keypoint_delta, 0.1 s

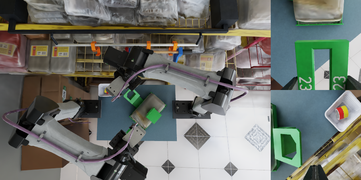R -59 606 101, -26 94 -21, -73 -5 68, 0. L -43 619 -137, 14 98 15, 75 0 -67, 46. Camera 775, -2 99 13, 100 2 0

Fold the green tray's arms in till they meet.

R489525509509499493509501493 L500500500466499530534500469
